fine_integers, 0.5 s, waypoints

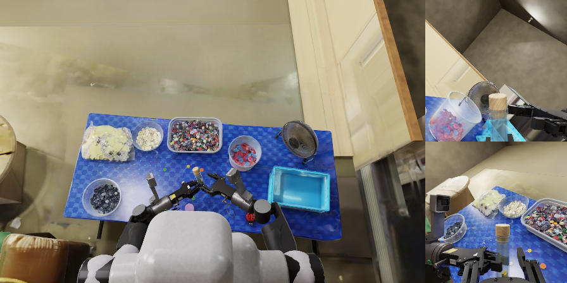R 313 -12 274, 52 78 -34, 71 -62 -34, 50. L 313 17 221, 50 -87 5, -65 -33 68, 25. Camera 58 -22 1419, 34 -2 -94, -2 -100 1
31326,-1213,27394,-20152,-6380,-11582,5009,31259,1671,22116,15979,-2430,10574,2486

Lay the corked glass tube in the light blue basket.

31354,-1233,27373,-20157,-6356,-11580,5002,31255,1565,23202,15660,-2061,10403,0
